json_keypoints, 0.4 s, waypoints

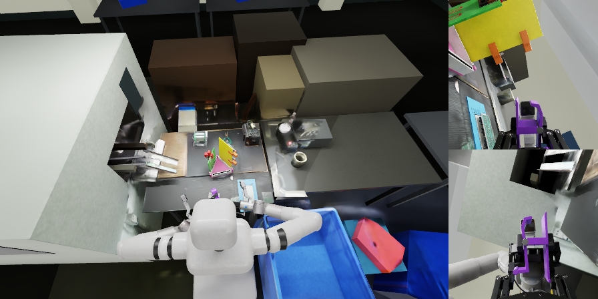R 270 3 142, 17 97 16, 31 10 -94, 46. L 307 17 149, 68 -71 17, -33 -9 94, 33. Camera -110 -30 1330, 53 -2 -85, -6 -100 -2
{"right": {"points": [249.1, -113.9, 123.3, 259.4, -0.4, 173.2, 280.1, 6.0, 111.0]}, "left": {"points": [224.8, 101.9, 129.1, 298.2, 14.3, 174.2, 315.6, 19.3, 124.5]}}

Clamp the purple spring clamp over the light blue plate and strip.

{"right": {"points": [250.2, -113.9, 124.2, 261.4, -0.1, 171.3, 280.2, 5.7, 114.9]}, "left": {"points": [224.5, 100.7, 130.2, 293.2, 11.9, 188.4, 319.8, 19.3, 113.1]}}
